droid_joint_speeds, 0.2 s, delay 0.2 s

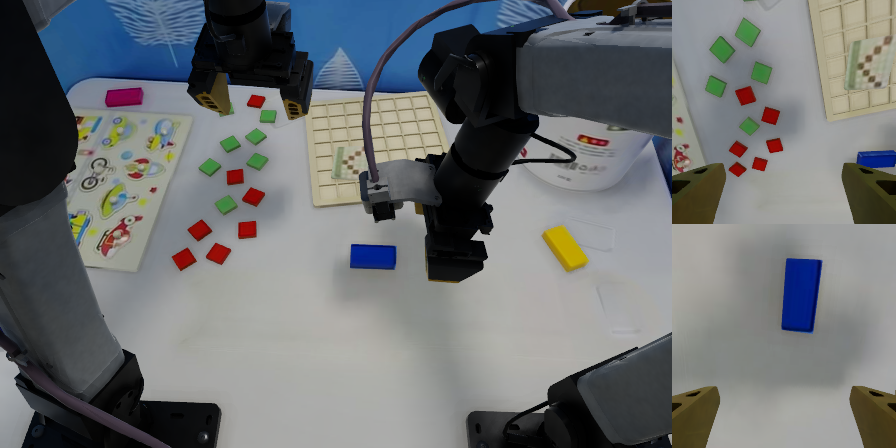R joints 23 86 55 -57 -13 -70, 215 -97 68, -6 23 -97, 100 7 -5, 81. L joints -21 107 99 -79 -2 -15, 341 107 152, 7 2 -100, -9 -100 -2, 73. Camera -81 -12 539, 55 4 -83, 4 -100 -3

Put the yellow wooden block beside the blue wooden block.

[-0.36, -0.05, -0.02, -0.15, 0.30, -0.59, 0.13, -0.16, 0.55, 0.50, -0.12, 0.04, -0.10, 0.23]
